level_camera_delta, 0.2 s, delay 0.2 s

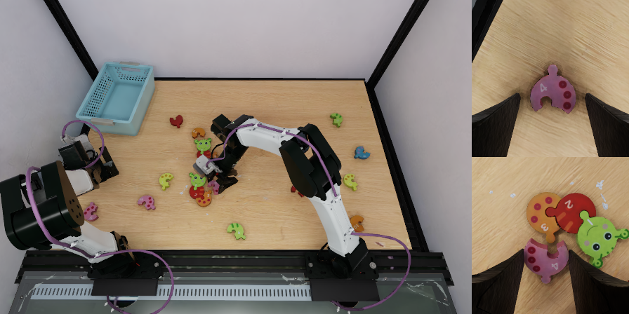R -66 812 362, -56 65 -52, -68 0 73, 49. L -461 831 417, -33 71 62, 88 0 47, 76. Camera 849, 0 86 50, 100 0 0

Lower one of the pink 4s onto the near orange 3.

R498505497501499499488 L500500500500500500501
